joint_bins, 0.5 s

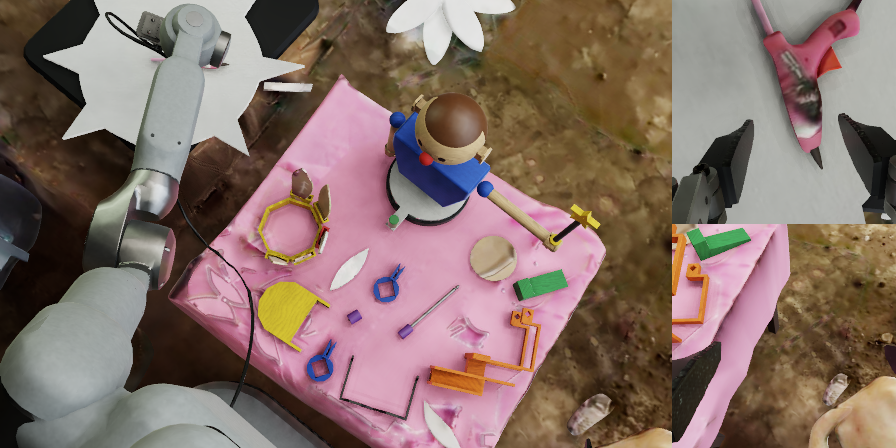R joints -104 37 48 105 38 -18 -24, 393 -372 144, 66 32 -68, 43 -90 0, 100. L joints 34 -67 -52 -50 -81 8 -64, 499 639 22, 17 33 -93, 92 28 27, 54. Camera 158 -1 1275, 20 16 -97, 64 -77 0

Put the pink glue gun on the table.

128 128 128 128 128 128 128 255 126 129 127 131 127 128 129 139
